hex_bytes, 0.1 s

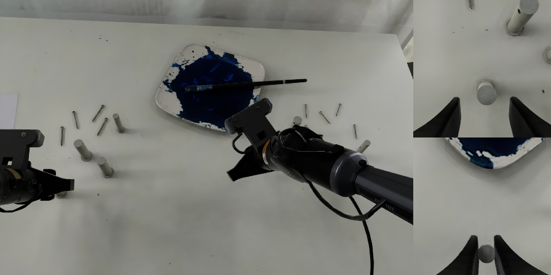R 115 633 317, -10 89 44, 86 -15 49, 13. L -307 628 247, -1 92 39, 100 1 1, 41. Camera 716, 1 87 49, 100 -2 0

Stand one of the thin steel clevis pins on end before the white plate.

85F7AC81B851809798FFF8017F97FF8008008009AC
